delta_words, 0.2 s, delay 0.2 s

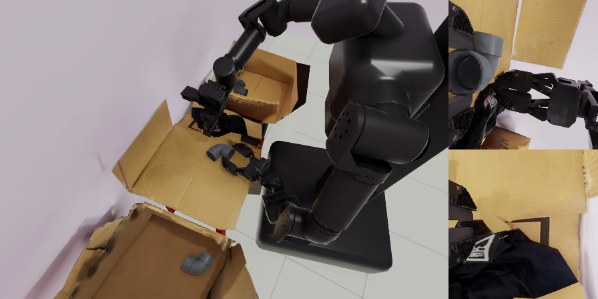R -61 908 641, -9 99 5, 49 0 87, 9. L 16 911 536, -75 9 65, 64 -16 76, 57. Camera 1031, 0 86 52, 100 0 0

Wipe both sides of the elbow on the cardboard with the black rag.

R right 11 up 42 away 23 tipnear 6 tipleft 2 close 9 L right 2 down 4 tipnear 1 close 41
